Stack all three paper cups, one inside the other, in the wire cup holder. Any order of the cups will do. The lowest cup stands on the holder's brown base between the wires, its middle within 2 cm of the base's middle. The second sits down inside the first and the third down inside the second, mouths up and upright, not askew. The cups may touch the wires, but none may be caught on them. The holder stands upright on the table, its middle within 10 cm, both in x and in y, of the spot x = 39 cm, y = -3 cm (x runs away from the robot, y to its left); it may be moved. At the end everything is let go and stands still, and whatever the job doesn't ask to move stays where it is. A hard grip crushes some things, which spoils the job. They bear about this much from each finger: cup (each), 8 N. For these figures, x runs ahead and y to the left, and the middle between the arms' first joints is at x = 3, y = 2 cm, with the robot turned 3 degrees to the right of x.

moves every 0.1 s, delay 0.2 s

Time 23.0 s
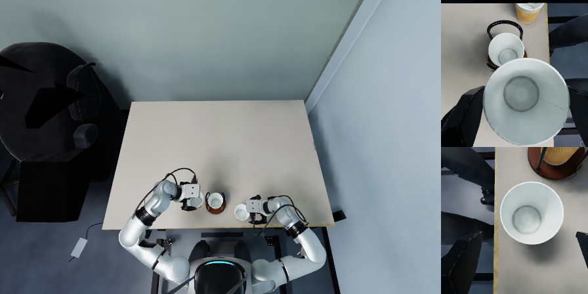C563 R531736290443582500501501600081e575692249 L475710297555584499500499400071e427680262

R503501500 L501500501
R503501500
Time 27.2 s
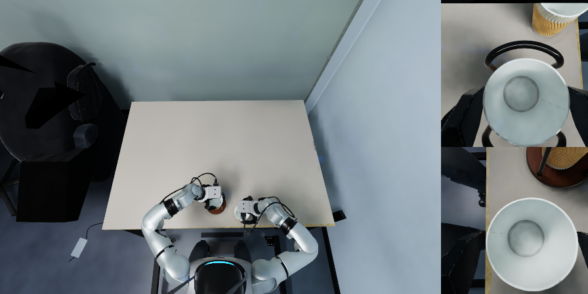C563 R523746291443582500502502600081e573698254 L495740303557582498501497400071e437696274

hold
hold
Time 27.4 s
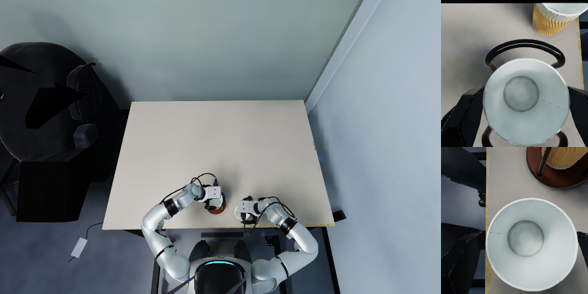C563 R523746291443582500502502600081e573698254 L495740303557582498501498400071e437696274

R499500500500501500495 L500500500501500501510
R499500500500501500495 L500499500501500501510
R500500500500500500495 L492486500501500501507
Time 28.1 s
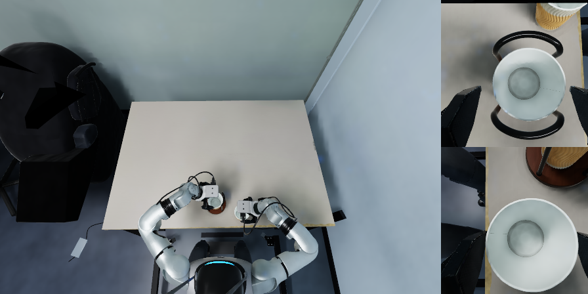C563 R523746291444583500503501600073e573698254 L491735304555584501501500400081e435693273

L472472498499501483500
L469475499500501481500
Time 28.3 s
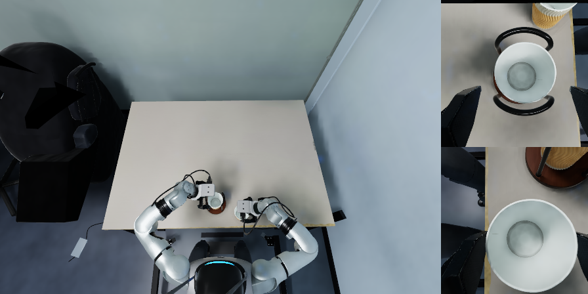C563 R523746291444583500503501600071e573698254 L485729304559581500501499400081e431690269

L477482500500502484500
L476483501502502484500
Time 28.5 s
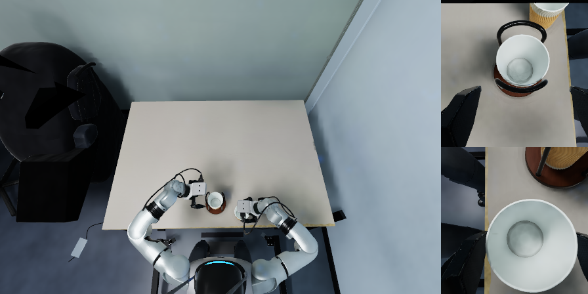C563 R523746291444583500503501600071e573698254 L479726303566575499501497400081e427690265

L470486501501501483500
L471488501501500484500
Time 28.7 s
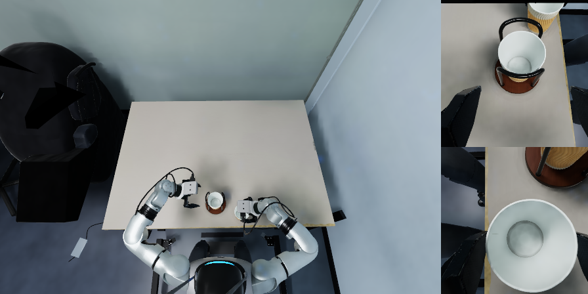C563 R523746291444583500503501600071e573698254 L475723303572569498499497400081e425691262

R498485501 L485490502502500490500
R496471502 L496492501502500495500
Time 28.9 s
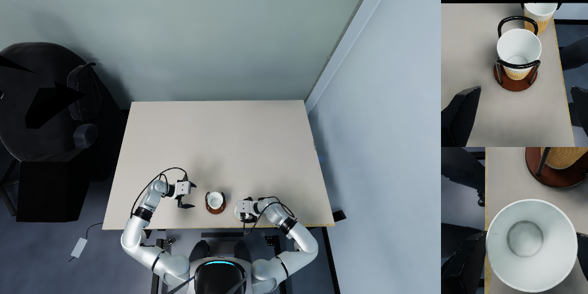C563 R523746291444583500503501600071e573697255 L469723304578562498500496400081e424691260

R495468501 L500495500
R494466500 L500496500
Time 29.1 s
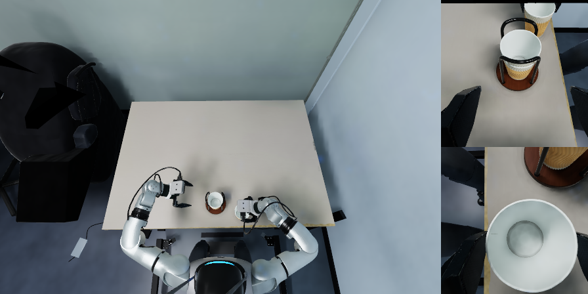C563 R523741292444583501502500600071e573696255 L468722304580560498499498400081e424692259

R493464501 L499497500
R494467502 L499497500
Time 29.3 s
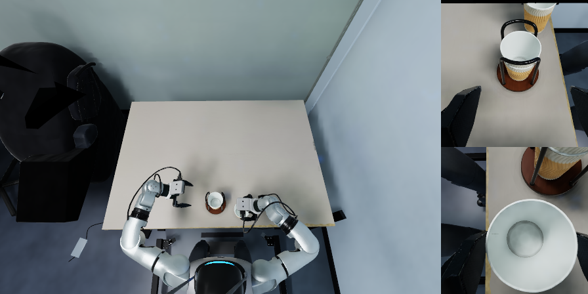C563 R522736293444583501502500600071e572693256 L468721304580560498499498400081e424692259

R493468502 L500498500
R493468502
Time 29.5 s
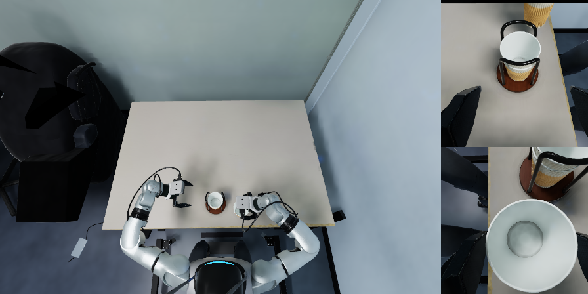C563 R521729293444583501502500600071e572691257 L468721304581559498499498400081e423692259

R493468504
R496481502
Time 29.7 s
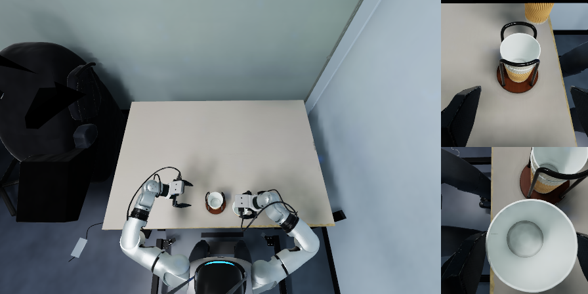C563 R519723294445583501501500600071e570689258 L469721304581559498499498400081e423692259

R497485502
R496485502
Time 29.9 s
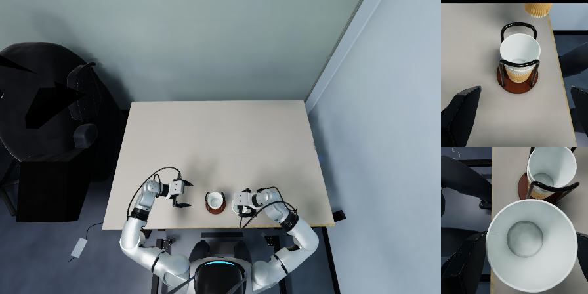C563 R518719294445583501502500600071e569687259 L468721304581558498499498400081e423692259

R496483503
R497487502
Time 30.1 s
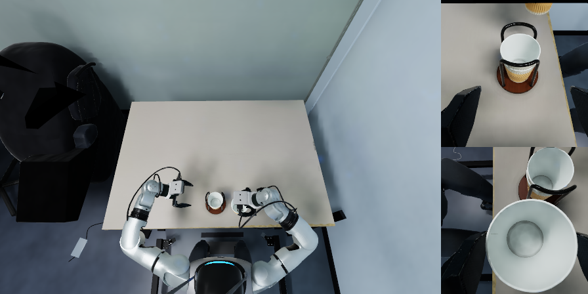C563 R518716294445583500502501600071e569686260 L468721304581558498499498400081e423692259

R498489502 Le500494500
R498490503 Le500494500
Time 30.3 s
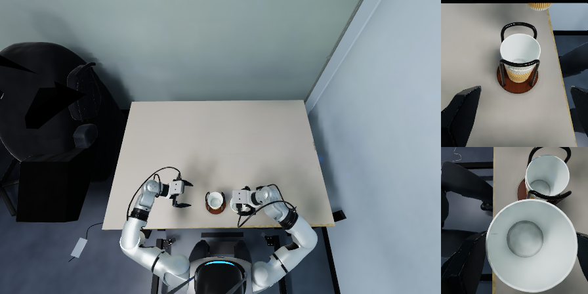C563 R517714294445583500502501600071e568685261 L468721304581558498499498400081e423691259

R498491503 L500502499
R498492503 L500502499
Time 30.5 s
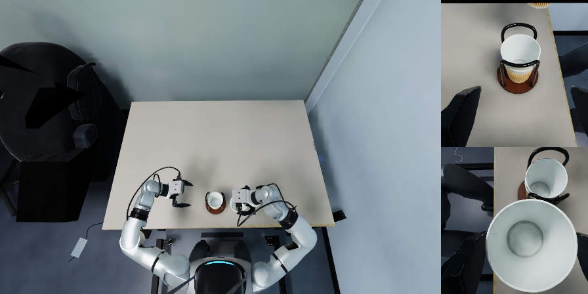C563 R517712295444583500502501600071e567684261 L468720304581559499499499400081e423691259

R498492502
R499494502
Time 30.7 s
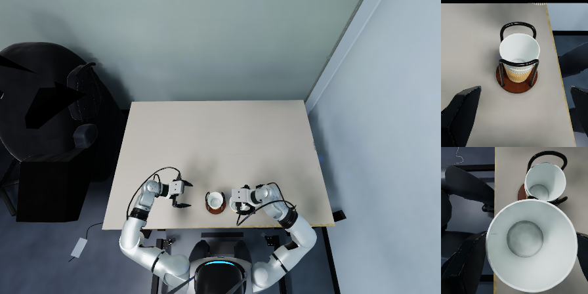C563 R516711295444583500501502600071e567683262 L468721304581558498499498400081e423690259

R500497502
R501500502
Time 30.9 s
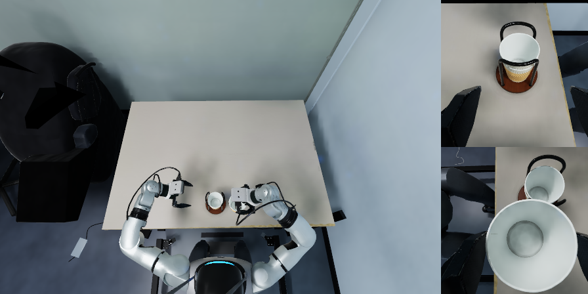C563 R516709295444583500501501600071e566683262 L468721304581558498499498400081e423690259

R501500502
R501500502
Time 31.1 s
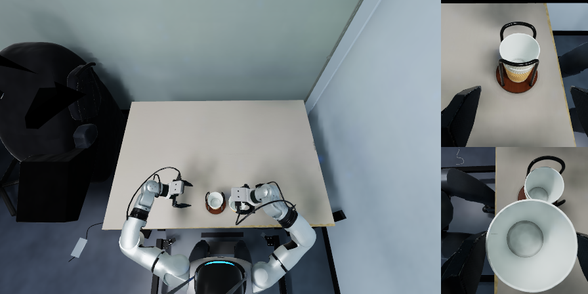C563 R516709295444583499502502600071e566682262 L468721304581558498499498400081e423690259

R501500502
hold
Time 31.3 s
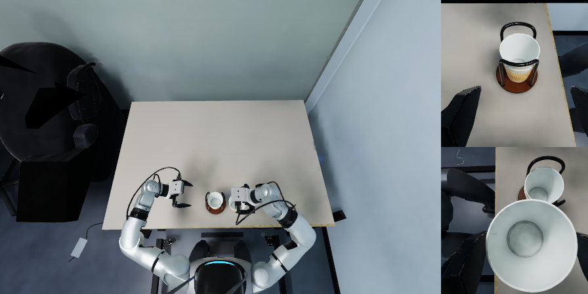C563 R516709295444583500502502600071e566682262 L468721304581558498499498400081e423690259

hold
hold
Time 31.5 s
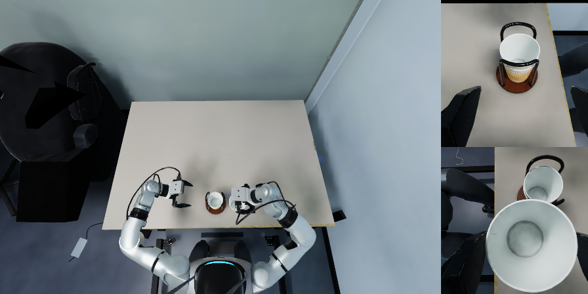C563 R516709295444583500502502600071e566682262 L468720304581558498499498400081e423690259

hold
R485500505
R472500511500501500500
R463500515
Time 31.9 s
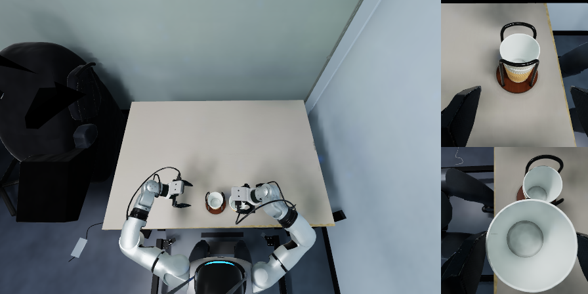C563 R515709296444583500502501600071e564682264 L468720304581558498499498400081e423690259

R479500512500504500500
R479500512500504500500
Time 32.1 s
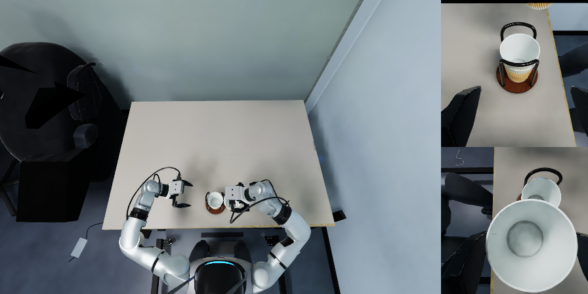C563 R507709298444583499500501600071e560682268 L468720304581558498499498400081e423690259

R474500514500503500500
R477500511
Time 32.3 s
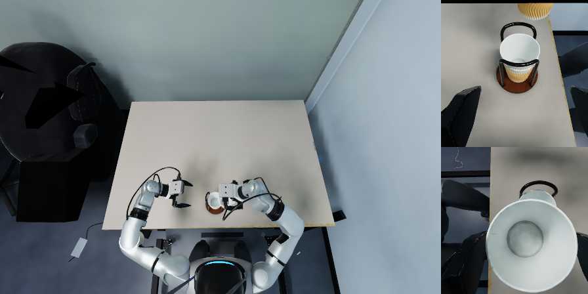C563 R504709299444583500503501600071e556682271 L468720304581558498499498400081e423690259

R484501511
R485502510501503500500
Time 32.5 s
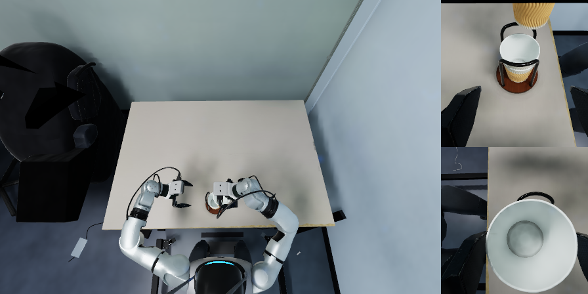C563 R498709301444583499501502600071e553682273 L468720304581558498499498400081e423690259

R485503508
R490504506
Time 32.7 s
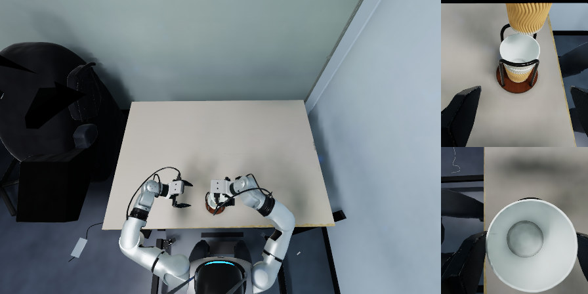C563 R495710302444583500502502600071e550682275 L468720304581558498499498400081e423690259

R495505505
R496508503
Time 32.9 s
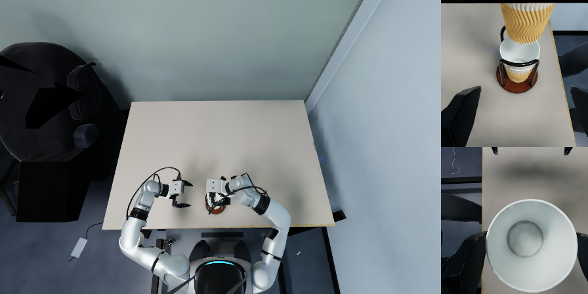C563 R493710304444583501503501600071e547682276 L468720304581558498499498400081e423690259

R499509502
R499509501
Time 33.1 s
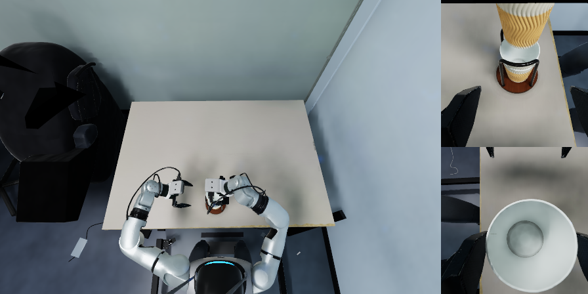C563 R492712304444583501504501600071e547683276 L468720304581558498499498400081e423690259

R499509500
R499509499
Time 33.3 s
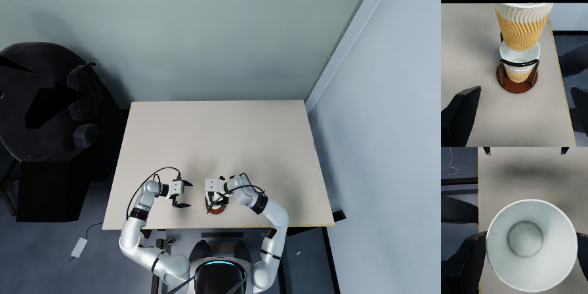C563 R492713305444583501505502600071e547684276 L468720304581558498499498400081e423690259

R499508499
R499507499
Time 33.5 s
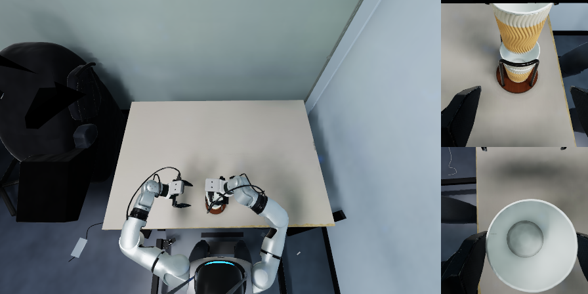C563 R492715305444583501505502600071e547685276 L468720304581558498499498400081e423690259

R499507500
R499508499
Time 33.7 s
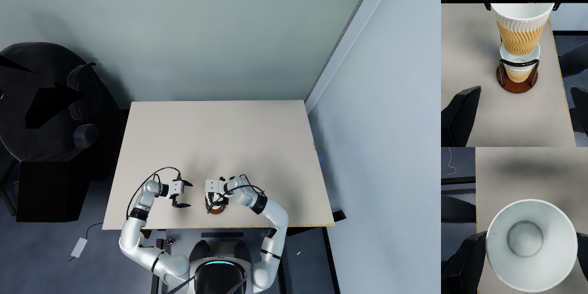C563 R492717305444583501505502600071e547686276 L468720304581558498499498400081e423690259

R499508499
R499508499
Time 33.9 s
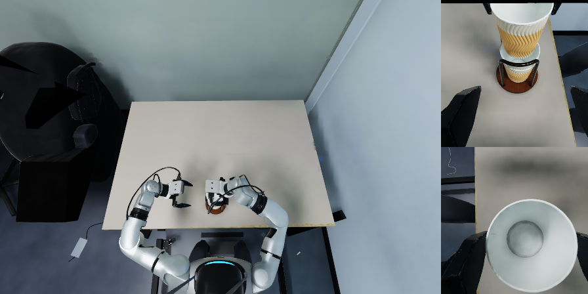C563 R492718305444583501505502600071e547687276 L468720304581558498499498400081e423690259

R499514500
R500520500
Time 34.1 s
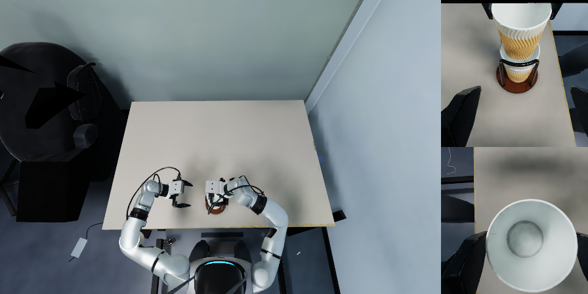C563 R492720305444583501505502600071e548688276 L468720304581558498499498400081e423690259

R500524499
R499521499
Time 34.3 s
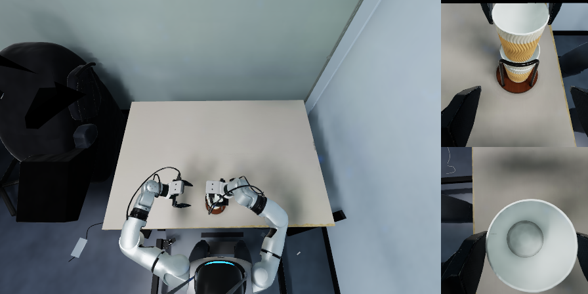C563 R492724305444583501506502600071e548691276 L468720304581558498499498400081e423690259

R499517499
R499514499
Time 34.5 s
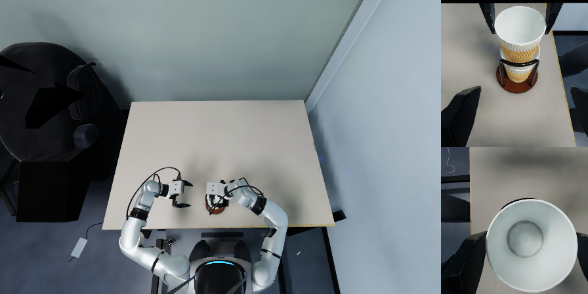C563 R493728305444583501506502600071e549693276 L468720304581558498499498400081e423690259

R499511499
R499509499
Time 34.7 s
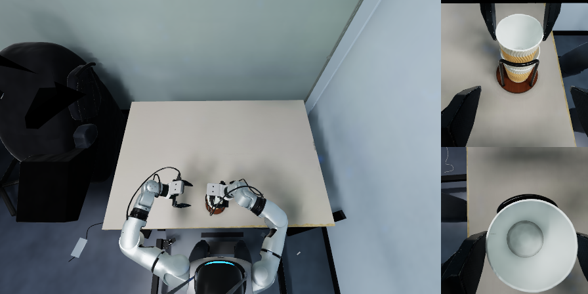C563 R493731305444583501505502600071e549695276 L468720304581558498499498400081e423690259

R499508499
R499508499
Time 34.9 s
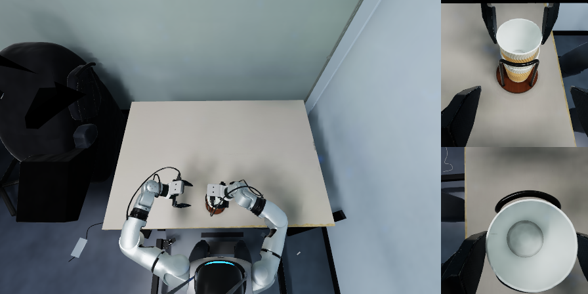C563 R493732305444583502505502600071e549696276 L468720304581558498499498400081e423690259

R499508499
R499507499
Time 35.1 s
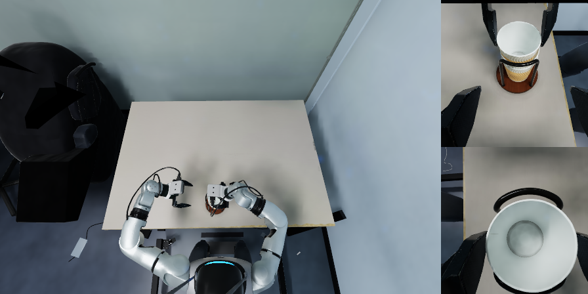C563 R493734305444583502505502600071e549697276 L468720304581558498499498400081e423690259

R499504499
R499502499
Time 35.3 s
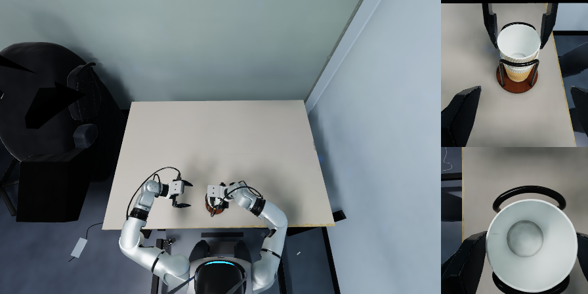C563 R493735305444583501505502600071e549698276 L468720304581558498499498400081e423690259

hold
hold
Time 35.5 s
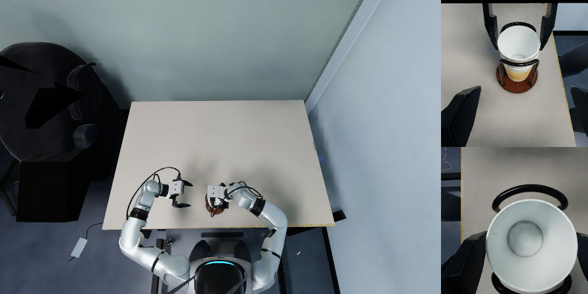C563 R493736305444583502505501600071e549698276 L468720304581558498499498400081e423690259

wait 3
R500500499500500500510
R500499499500500500510
